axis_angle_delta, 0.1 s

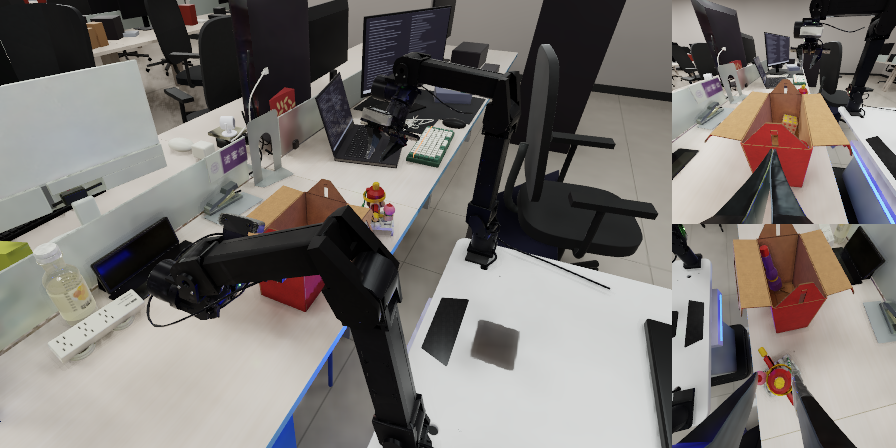R 301 -244 239, 15 65 -75, 98 -20 3, 37. L 364 163 210, 11 -98 -16, -99 -11 -1, 0. Camera -26 613 688, 37 -72 -59, -89 -46 0

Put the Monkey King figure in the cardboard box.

right position: -1.5 -4.3 -3.2; rotation: -0.06 0.24 -0.97 9.2
left rotation: 0.55 -0.79 0.28 0.1
